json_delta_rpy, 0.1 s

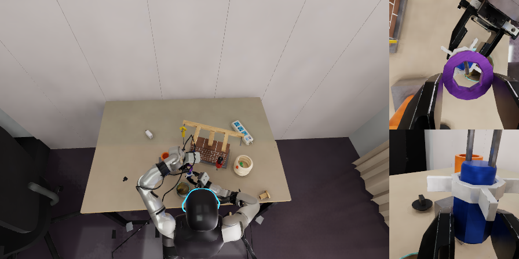R 283 54 132, 47 88 0, 88 -47 0, 30. L 283 59 227, 1 -31 -95, -100 -9 2, 43. Camera -128 33 1189, 56 0 -83, 4 -100 3

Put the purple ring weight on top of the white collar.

{"right": {"grip": 0.00}, "left": {"position": {"x": 0.2, "y": -0.3, "z": -0.3}, "rotation": {"roll": -0.2, "pitch": 0.1, "yaw": 0.0}, "grip": 0.00}}
